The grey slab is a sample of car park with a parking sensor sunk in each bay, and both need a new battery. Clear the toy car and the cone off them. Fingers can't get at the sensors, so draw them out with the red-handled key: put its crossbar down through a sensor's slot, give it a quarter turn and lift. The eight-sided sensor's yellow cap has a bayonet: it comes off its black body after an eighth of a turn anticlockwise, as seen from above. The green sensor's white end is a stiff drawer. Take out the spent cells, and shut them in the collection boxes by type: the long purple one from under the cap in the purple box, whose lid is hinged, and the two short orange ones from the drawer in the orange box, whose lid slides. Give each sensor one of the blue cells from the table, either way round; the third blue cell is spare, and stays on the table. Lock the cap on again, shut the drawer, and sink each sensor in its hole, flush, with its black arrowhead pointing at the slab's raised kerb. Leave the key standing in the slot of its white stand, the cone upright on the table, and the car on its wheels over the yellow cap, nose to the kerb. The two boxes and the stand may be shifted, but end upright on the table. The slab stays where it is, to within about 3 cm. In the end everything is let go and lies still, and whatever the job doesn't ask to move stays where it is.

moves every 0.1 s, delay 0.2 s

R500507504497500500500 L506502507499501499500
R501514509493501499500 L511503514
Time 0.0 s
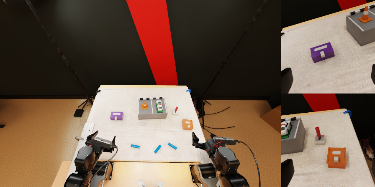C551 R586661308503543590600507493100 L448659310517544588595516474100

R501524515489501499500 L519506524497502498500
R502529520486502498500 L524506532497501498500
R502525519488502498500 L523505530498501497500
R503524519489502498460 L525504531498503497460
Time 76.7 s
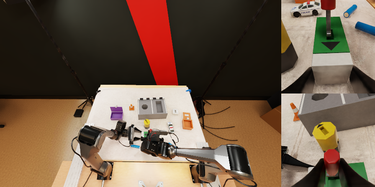C551 R513690324491556582598519498017 L499711324591541498498500400044

R500493499
R500493499
R500493499
R500493500
R500494500
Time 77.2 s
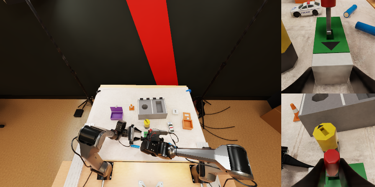C551 R513689324491556582598518498017 L499711324591541498498500400044

R500497500
hold
hold
hold
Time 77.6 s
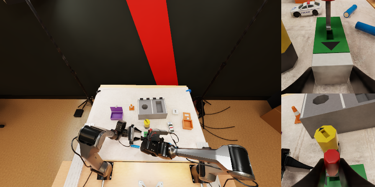C551 R513687324491555583598519498017 L499711324591541498498500400044

R502494502500495499490
R504487504500490498490
R513486513500483496490
R522488522500479495490
R528493527500476495490
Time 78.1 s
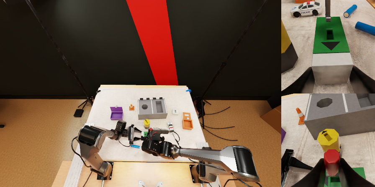C551 R514684325486555583598519504017 L499711324591541498498500400044

R528494528501475495490
R520497520501481497490
R520498520501481497490
R523498523501480497490
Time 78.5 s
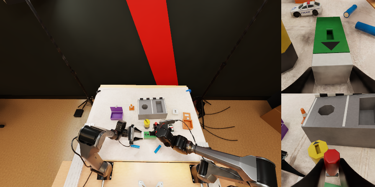C551 R523680333471557577596515525016 L499711324591541498498500400044

R520499519501482497490
R520499519502480497490
R523500522503479497490
R520500518503482498490
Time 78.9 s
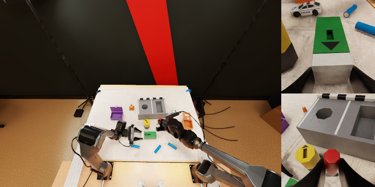C551 R531679340459558571590513541016 L499711324591541498498500400044

R519499519503480498490
R522499523502479497490
R519500521502482498490
R520502520501480498490
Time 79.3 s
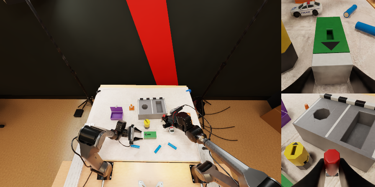C551 R539678346449558563581510557016 L499711324591541498498500400044

R523505521501478498490
R519504517501482499490
R520505518502481499490
R524507521502479499490
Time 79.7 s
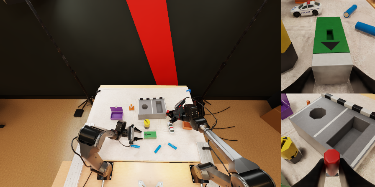C551 R547678354439559553569507572016 L499711324591541498498500400044

R520506517502482499490
R522508517502481500490
R524509519501479500490
R520508516501483501490
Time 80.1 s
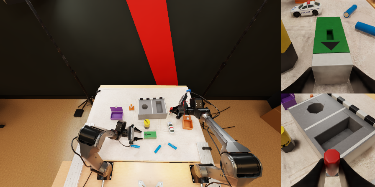C551 R555679360432560542555504584016 L499711324591541498498500400044

R522510516501482501490
R523511518501481502490
R520509516502483502490
R519510513502485503490
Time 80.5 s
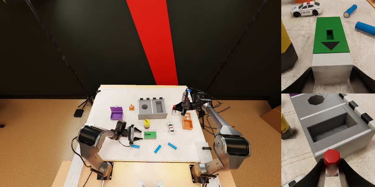C551 R562682367426561529538502593016 L499711324591541498498500400044

R516509512501487503490
R516509513502487503490
R511506507501491503490
R507509504500495504490
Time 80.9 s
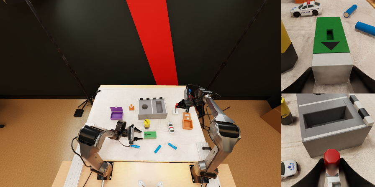C551 R569685372423562517521500598016 L499711324591541498498500400044

R504511502500497504490
R504512503500498504490
R503511503500498504490
R503510502500499504490
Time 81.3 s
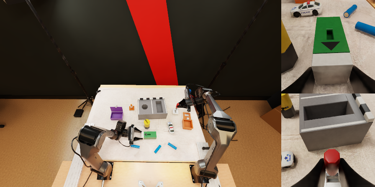C551 R571687374422562512514499599016 L499711324591541498498500400044

R502510501500500504490
R501509501499501504490
R501508501499501504490
R501509500499501504490
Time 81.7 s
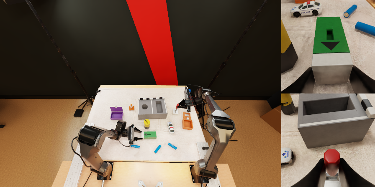C551 R572690374422561511512499599016 L499711324591541498498500400044

R501508500500501503490
R501507500500501503490
R501506500499501504490
R501505500499501504490
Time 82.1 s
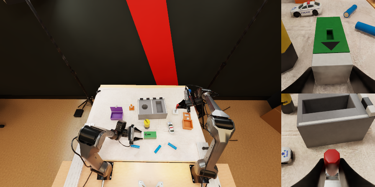C551 R572691374422561510512499599016 L499711324591541498498500400044

R501505500499501504490
R501505500499501504490
R501504500500501503490
R500503499
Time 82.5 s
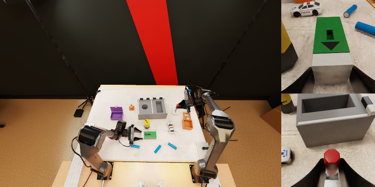C551 R572691375421561511513499599016 L499711324591541498498500400044

hold
hold
hold
hold
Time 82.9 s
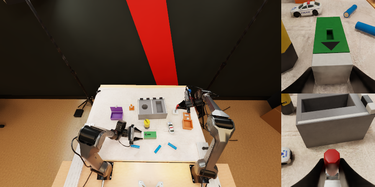C551 R572692374420559511514500599016 L499711324591541498498500400044

R500504500
R501508500
R501511499
R501513499
R501510500
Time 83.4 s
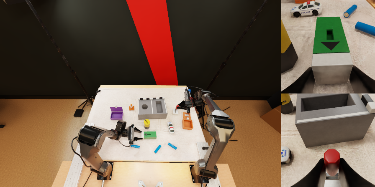C551 R572693374420559511513499599016 L499711324591541498498500400044

R501509500
R501508500
R501508499
R501509500
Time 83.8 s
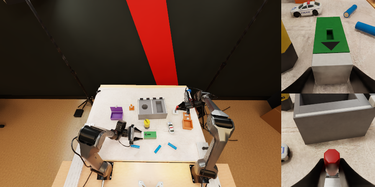C551 R572697374420559511513499599016 L499711324591541498498500400044

R500509500
R500508501
R500507500
R500505500
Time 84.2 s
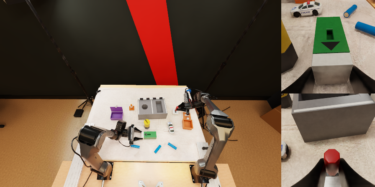C551 R572699374420559511513499599016 L499711324591541498498500400044

R500503500
hold
hold
hold
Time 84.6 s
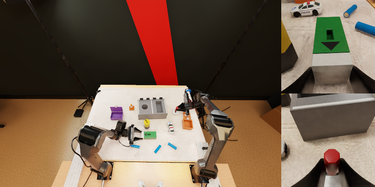C551 R572700374420559512513499599016 L499711324591541498498500400044

R500501500499500500524
R500501500499500500524
R500500500499500500519
hold
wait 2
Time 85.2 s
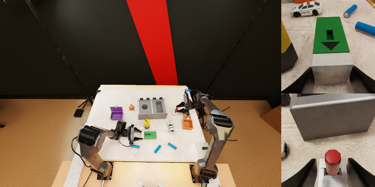C551 R572701374420559511513499599039 L499711324591541498498500400044

hold
R509496500
R518494498
R520492484500500500533
R517490470500499500533
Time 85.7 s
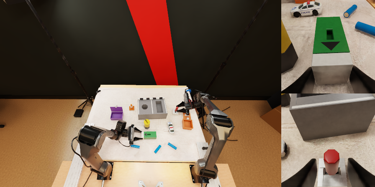C551 R573700374420559511513500599039 L499711324591541498498500400044

R510492470500498499519
R502491464
R496492460500498498500
R493493454500497498500
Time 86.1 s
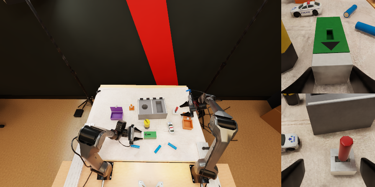C551 R578697367419558511513500599071 L499711324591540498498500400044

R495496467
R492497468501498498500
R489497465
R485497459501498498500
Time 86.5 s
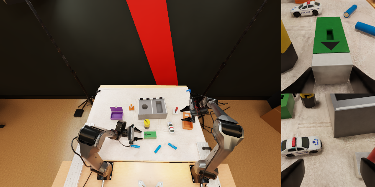C551 R576695356419558509511501599071 L499711324591540498498500400044

R488499470501498498500
R483500472501498498500
R477501471500497498500
R471501466500497498500
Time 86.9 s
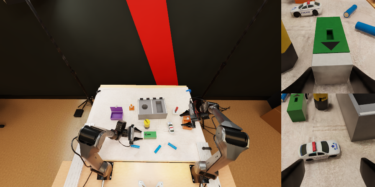C551 R572693344419558508510501599071 L499711324591540498498500400044

R478501474
R476503477
R471504477501498498500
R465505475
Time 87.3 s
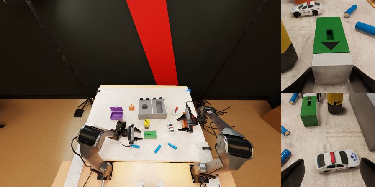C551 R564693336419559505508501600071 L499711324591540498498500400044

R473504481
R472507485500499500500
R467511487501498500500
R460513486
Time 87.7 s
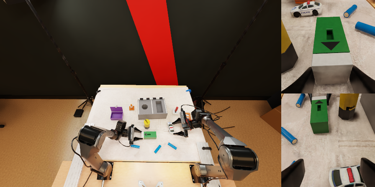C551 R554694329420560504506501600071 L499711324591540498498500400044

R470510490
R471511493501499499500
R468514496
R462518495501498498500
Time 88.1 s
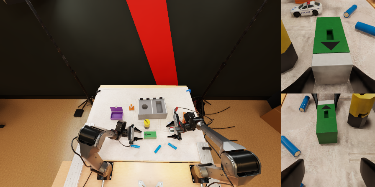C551 R543698326420560502504502600071 L499711324591540498498500400044

R472515497
R474517497
R475518497
R474518496
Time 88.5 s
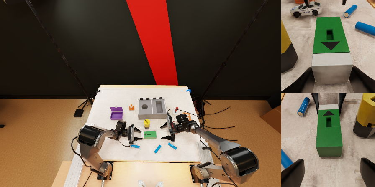C551 R534701325421561501501501600071 L499711324591540498498500400044

R479515497500500499500
R483513498
R486512498
R488511498
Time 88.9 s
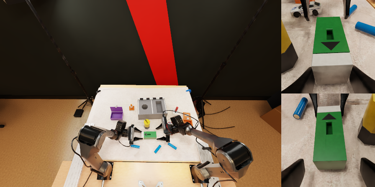C551 R526706325421561500501501600071 L499711324591540498498500400044

R491510498
R495508498
R495508497
R495509497
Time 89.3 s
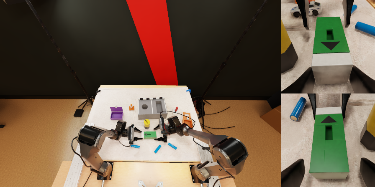C551 R522708325421561500501501600071 L499711324591540498498500400044

R494509497
R495509497
R496508497
R498506498
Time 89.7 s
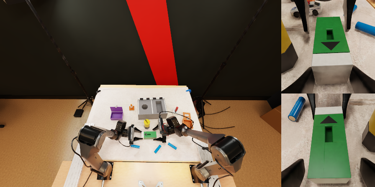C551 R520710325421561500501501600071 L499711324591540498498500400044

R499505497
R500504497
R500504497
R500504497
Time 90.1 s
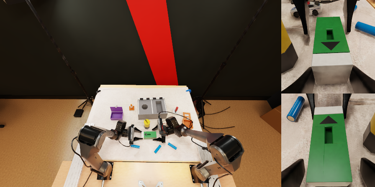C551 R519710325421561500501501600071 L499711324591540498498500400044

R500504498
R500502499
hold
hold
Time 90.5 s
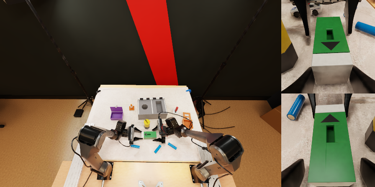C551 R519711324422562500501501600071 L499711324591540498498500400044

hold
R500500500500500500460
R500500500500500500460
R500500500500500500460
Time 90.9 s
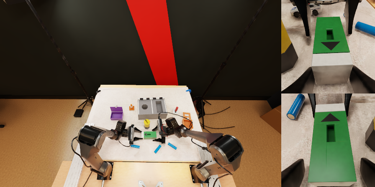C551 R519711324422562500501501600064 L499711324591540498498500400044

R500500500500500500460
R500500500500500500460
R500500500500500500460
hold
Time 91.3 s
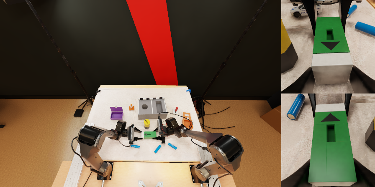C551 R519711324422562500501501600044 L499711324591540498498500400044

hold
L492500500
L484500500
L474501499
L468501499
L476501499
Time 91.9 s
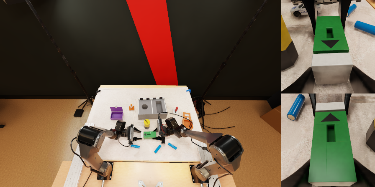C551 R519711324422562500501501600044 L498711324591540498498499400044

L478501499
L479501499
L478501500
L485500500
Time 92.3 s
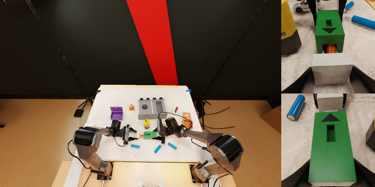C551 R519711324422562500502501600044 L490711324592540498498499400044

L487501500
L488501500
L488501500
L490501500
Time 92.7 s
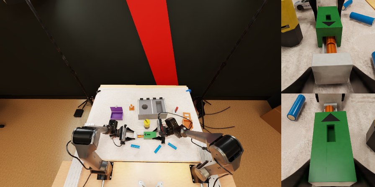C551 R519711324422562500501501600044 L485711324591540498498499400044

L491500500
L490500501
L492501501
L494501501
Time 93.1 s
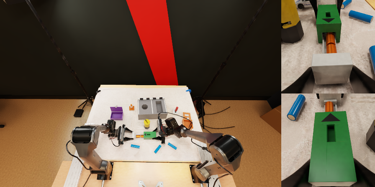C551 R519711324422562500501501600044 L482711324592540498498499400044

L494500501
L495500501
L497500501
L498500501
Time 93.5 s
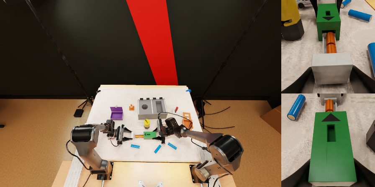C551 R519711324422562500501501600044 L480711324592540497498499400044

hold
hold
hold
hold
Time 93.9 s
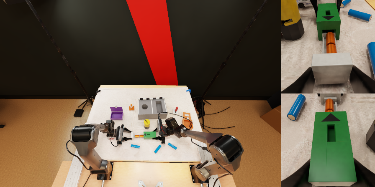C551 R519711324422562500501501600044 L480711324592540497498499400044

hold
hold
R500500501500500500527
R500500501500500500527
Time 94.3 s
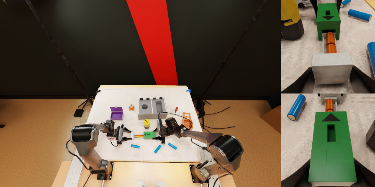C551 R519711324422562500501501600044 L480711324592540497497499400044

R500500500500500500523
hold
R498500499
R498500499
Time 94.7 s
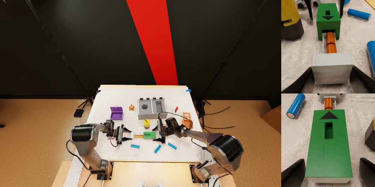C551 R520712324422562501500499600069 L480711324592540497497500400044

hold
hold
hold
R507494500 L500500501500499501521
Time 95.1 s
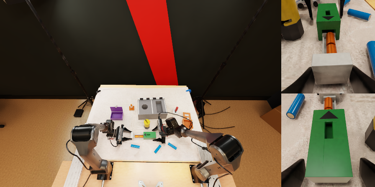C551 R520712324422562501501500600069 L480711324592540497497500400044

R515488500 L500500501500499501521
R518477500501500497500 L500500500499500501518
R518468501502500494500
R503463502502500488500 L493497498
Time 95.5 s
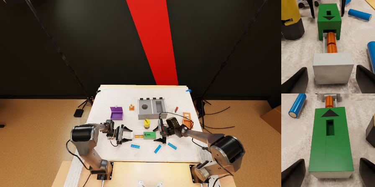C551 R521711324422563500501502600069 L479711324592540498498499400061

R490462504503500482500 L485494498500500502500
R478465503503500478500 L480491496500497506500
R473468500503501476500 L480489493500494510500
R470474499502502475464 L483489491499490514500
